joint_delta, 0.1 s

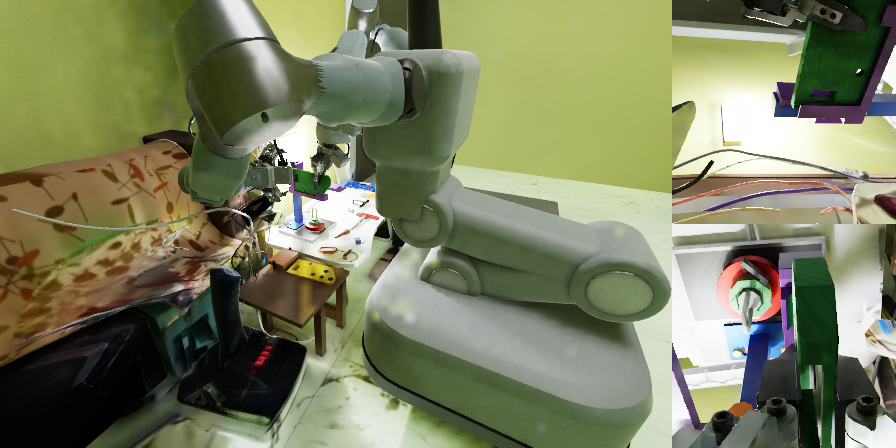R joints -123 -73 92 129 6 -21 -62, 305 -15 199, 27 -1 -96, 5 100 0, 10. L joints 72 6 -8 -117 36 -46 -24, 312 120 287, 12 -96 -24, -15 22 -96, 101. Camera -223 800 567, 44 -77 -46, -87 -49 -1

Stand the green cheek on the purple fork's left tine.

R499500500500499500500513 L512511511492471512514460
